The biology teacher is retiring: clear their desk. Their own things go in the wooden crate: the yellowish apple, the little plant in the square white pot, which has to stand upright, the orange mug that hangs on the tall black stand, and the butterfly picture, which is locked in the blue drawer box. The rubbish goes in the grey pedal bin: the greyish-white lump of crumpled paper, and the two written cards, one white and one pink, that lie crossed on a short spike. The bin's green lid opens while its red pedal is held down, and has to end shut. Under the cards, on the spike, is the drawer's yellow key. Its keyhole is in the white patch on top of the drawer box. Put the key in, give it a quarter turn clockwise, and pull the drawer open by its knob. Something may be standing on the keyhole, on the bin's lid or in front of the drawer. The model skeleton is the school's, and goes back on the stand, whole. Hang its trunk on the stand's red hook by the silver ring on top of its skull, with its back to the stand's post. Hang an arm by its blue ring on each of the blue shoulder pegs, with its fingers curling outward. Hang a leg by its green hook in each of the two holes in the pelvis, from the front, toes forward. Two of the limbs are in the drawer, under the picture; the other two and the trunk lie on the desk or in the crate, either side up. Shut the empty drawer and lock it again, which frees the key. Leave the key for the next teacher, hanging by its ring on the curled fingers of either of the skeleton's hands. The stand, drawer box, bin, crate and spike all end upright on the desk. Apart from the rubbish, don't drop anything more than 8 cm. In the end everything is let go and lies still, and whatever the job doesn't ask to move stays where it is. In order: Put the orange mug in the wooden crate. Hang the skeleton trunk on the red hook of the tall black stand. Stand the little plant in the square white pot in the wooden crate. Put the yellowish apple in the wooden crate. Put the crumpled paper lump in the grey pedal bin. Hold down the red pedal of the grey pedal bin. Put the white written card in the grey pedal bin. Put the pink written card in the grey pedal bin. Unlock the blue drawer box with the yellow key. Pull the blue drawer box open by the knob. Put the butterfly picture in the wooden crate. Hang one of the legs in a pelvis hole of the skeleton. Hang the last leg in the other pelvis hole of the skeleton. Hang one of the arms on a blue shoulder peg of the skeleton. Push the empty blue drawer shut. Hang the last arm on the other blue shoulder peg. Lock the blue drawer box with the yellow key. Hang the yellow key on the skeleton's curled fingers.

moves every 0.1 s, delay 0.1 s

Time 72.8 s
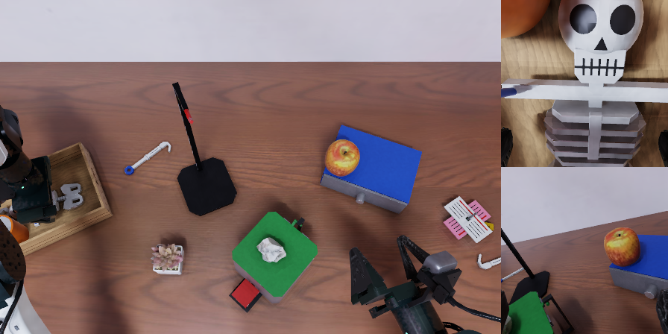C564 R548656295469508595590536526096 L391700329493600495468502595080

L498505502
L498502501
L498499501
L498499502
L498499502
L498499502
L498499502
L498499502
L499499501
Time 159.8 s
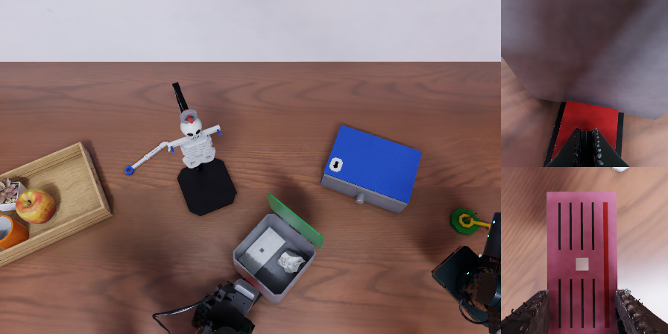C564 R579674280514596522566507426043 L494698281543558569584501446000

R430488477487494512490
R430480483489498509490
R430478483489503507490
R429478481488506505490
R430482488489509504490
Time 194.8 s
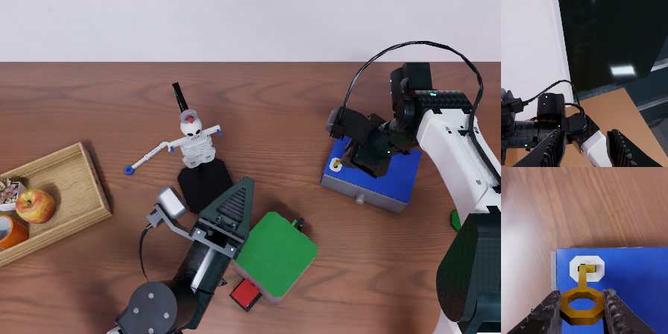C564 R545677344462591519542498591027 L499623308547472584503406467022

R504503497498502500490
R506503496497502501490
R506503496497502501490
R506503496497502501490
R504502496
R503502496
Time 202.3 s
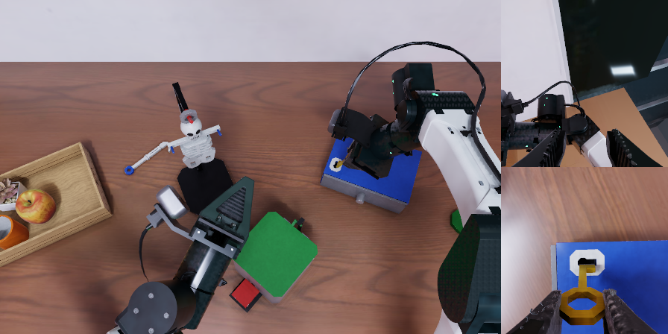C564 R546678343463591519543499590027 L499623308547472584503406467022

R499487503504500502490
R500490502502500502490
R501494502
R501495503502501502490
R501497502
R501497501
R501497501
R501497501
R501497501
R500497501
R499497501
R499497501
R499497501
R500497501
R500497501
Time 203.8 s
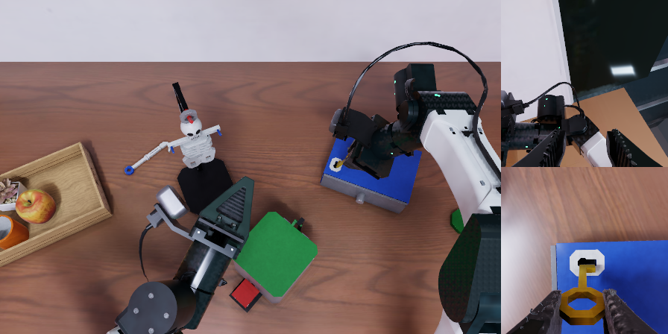C564 R546678343462590519544499590027 L499623308547472584503406467022

R500497501
R500497501
R500497501
R499497501
R498497501
R498498501
R498498501500499500490
R498498501
R497498501
R497499501
R497500501
R497501501
R497502501
R497504502
R496505501
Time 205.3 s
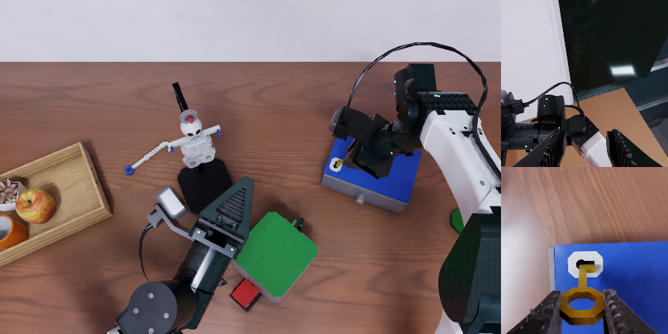C564 R546678344462590520544499590027 L499623308547472584503406467022

R496505501
R497505501498498499490
R497504501
R498504501
R498502503
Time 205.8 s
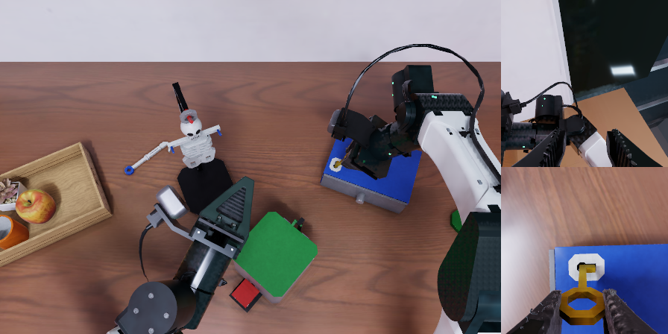C564 R546679344462590519543500590027 L499623308547472584503406467022

R499501503
R499500504
R500498503
R500499502
R500499502
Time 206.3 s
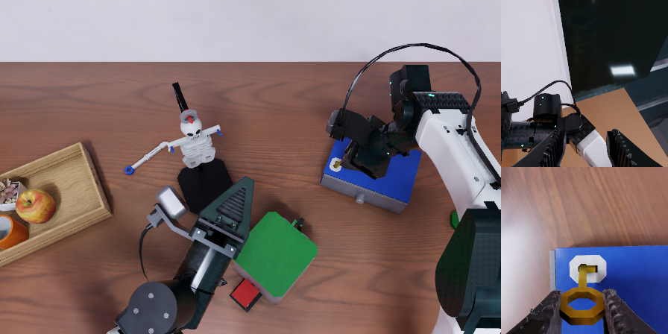C564 R545680344462591518543501590027 L499623308547472584503406467022

R500499501
R500498501
R500497501
R500497501
hold
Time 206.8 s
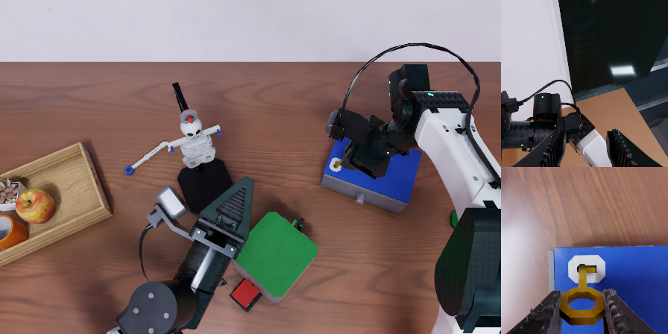C564 R546679344462591518543500590027 L499623308547472584503406467022

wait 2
R497495505500500498490
R494491509500500495490
R493493509498500492490
R492497508497501490490
R492499508497502490490
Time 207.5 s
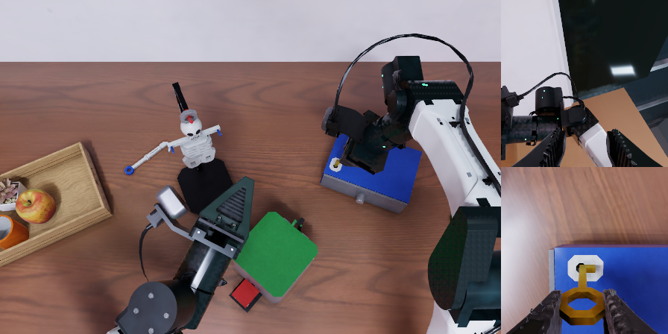C564 R545678345470595513541500591027 L499623308547472584503406467022

R492501507497502489490
R493504505497502490490
R494507504497502490490
R496511501496502492490
R497516499496502493490
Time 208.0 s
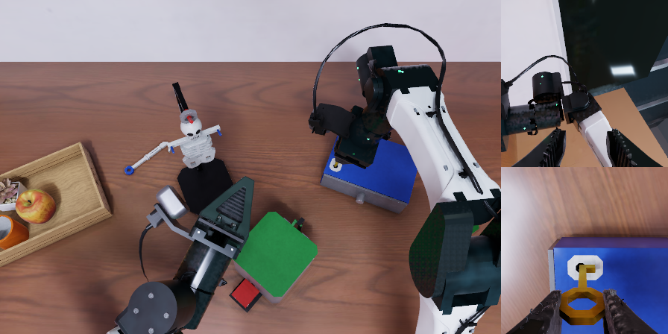C564 R543678345485599508541499591027 L499623308547472584503406467022

R498515499496502496490
R499511499498502498490
R500505500
R500503500
R500503499
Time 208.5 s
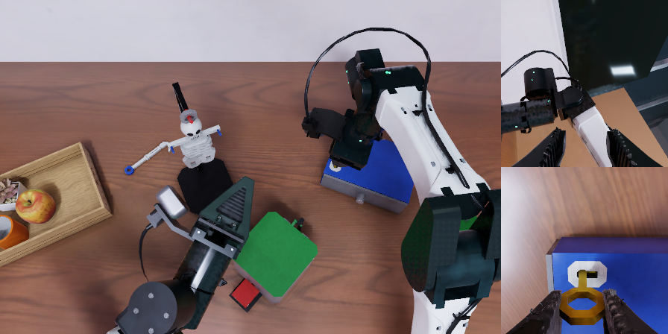C564 R542681345488599506540500592027 L499623308547472584503406467022

R500503499
R500503498
R500503498
R500502498
R500501498
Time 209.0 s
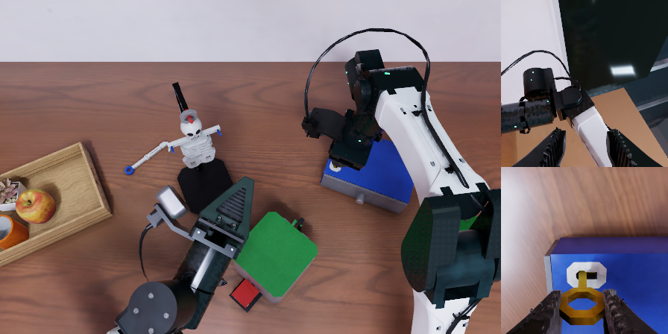C564 R543681345488599506542500591027 L499623308547472584503406467022

hold
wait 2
R499500497499508500490
R499500497500517500490
R499500498500530500490
R499500498499540500490
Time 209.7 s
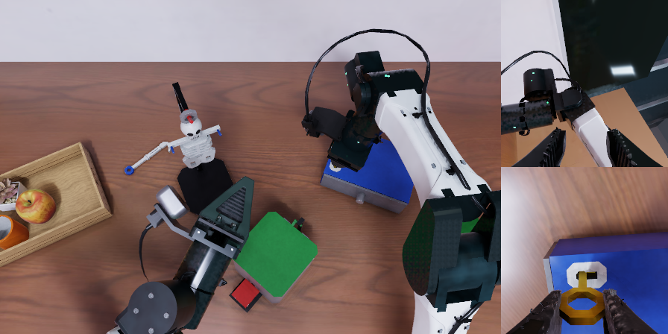C564 R543682345490599509557498582027 L499623308547472584503406467022

R499500499499549501490
R499499500499554501490
R499499501499557501490
R499499502499559501490
R499500502500560502490
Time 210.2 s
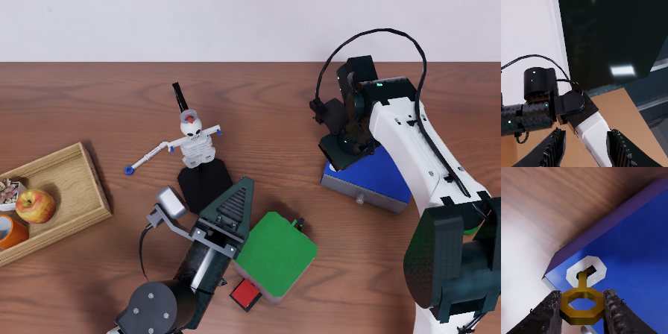C564 R542682345498599512593497537027 L499623308547472584503406467022

R500500502501561502490
R500500501501556502490
R500500501501552501490
R501500501500543501490
R501500502500535501490
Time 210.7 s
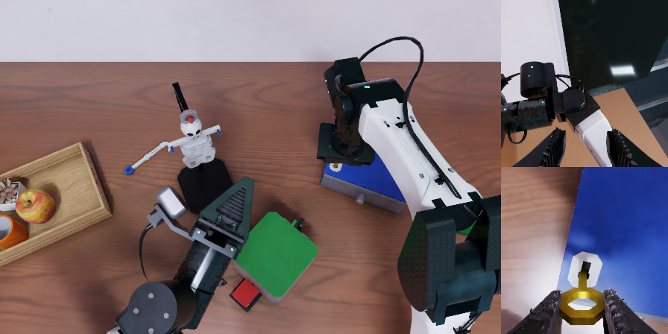C564 R542682345506599512596498472027 L499623308547472584503406467022

R500499504501525501490
R500499504500518500490
R500499504500511500490
R500499503500506499490
R500499503500503499490
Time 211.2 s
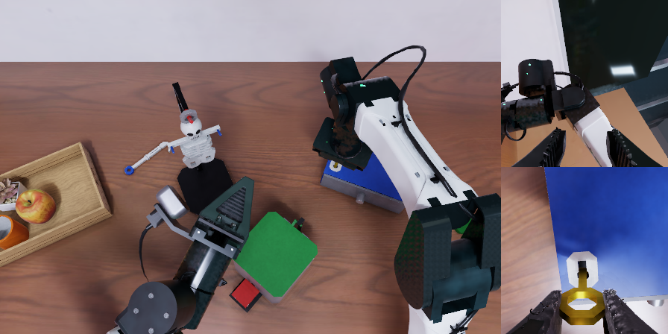C564 R542681345507599511587499451027 L499623308547472584503406467022

R500499503
R500499503
R500499503
R500499503
R500499503
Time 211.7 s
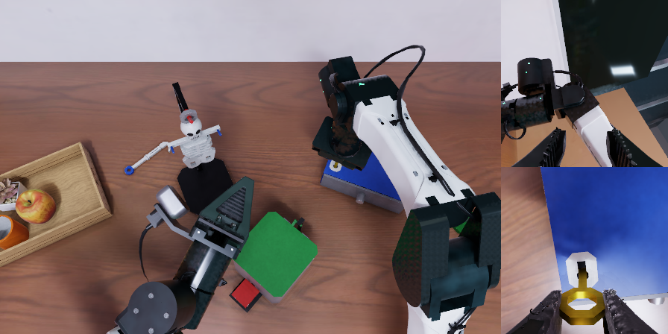C564 R542682345508599510586498450027 L499623308547472584503406467022

R500500502
hold
hold
R501500500500500500523
R500500500500500500523
R500500501500500500518
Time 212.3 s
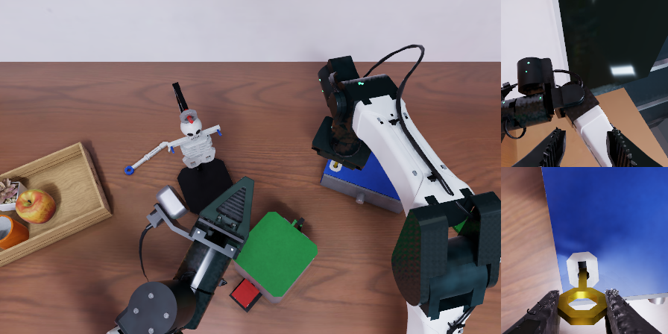C564 R542682345508599510587498450049 L499623308547472584503406467022

R501500500
R501499500
R501499500
R500492498
R500485495
R504480493504500501500
R507476491507501501500
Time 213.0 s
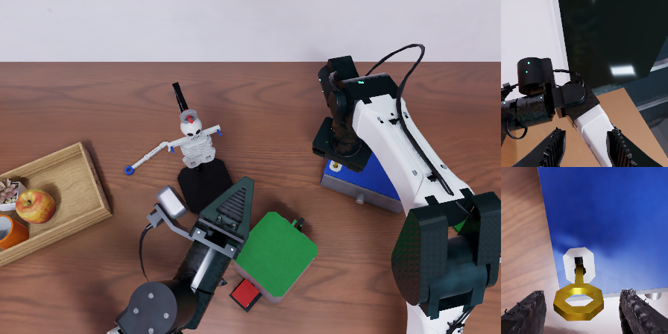C564 R543681343508599509587497450049 L499623308547472584503406467022

R513471480513501502500
R517467473518501503500
R519476470519500503494
R521488473518501502494
R520502473516500501495
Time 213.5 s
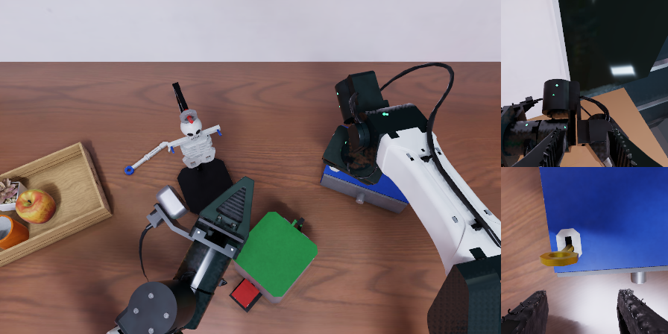C564 R546673337504595532586513450043 L499623308547472584503406467022

R519509471514500501500
R518513473513499501500
R517516477513499500500
R515523478512499500500
R514527477511499500500
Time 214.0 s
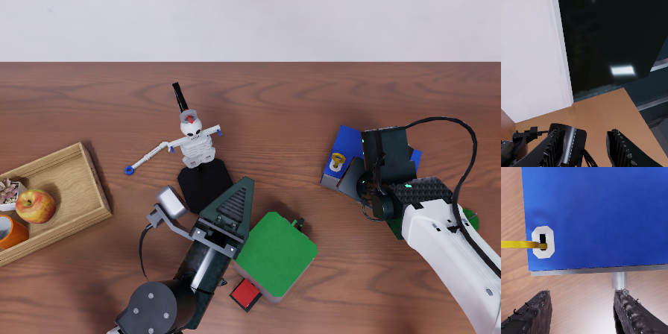C564 R551680330502585553585526454041 L499623308547472584503406467022

R513526479513499500495
R512523483516499500495
R508514486511499500500
R506508487503499499500
R504500492
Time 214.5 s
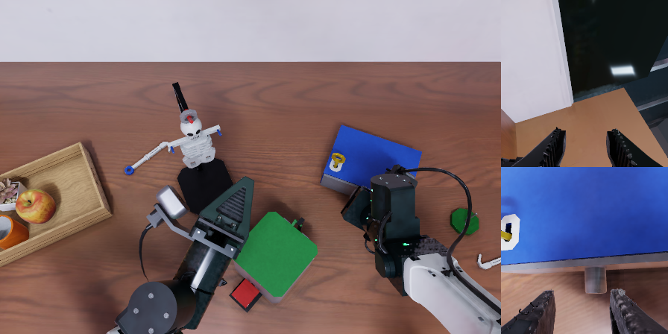C564 R554689325502576565585534459037 L499623308547472584503406467022

R504496496
R504496495
R504497496
R503498496
R501500497
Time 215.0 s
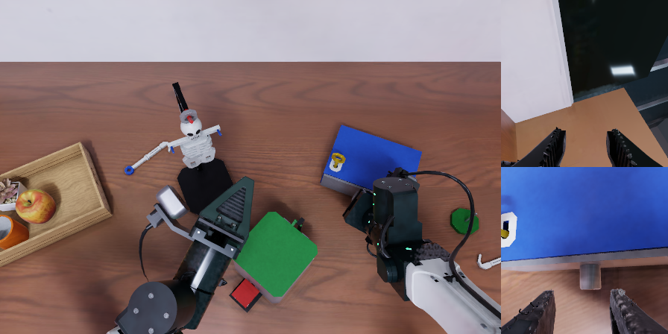C564 R555688325502574567585534460037 L499623308547472584503406467022

R500501498
hold
hold
hold
hold
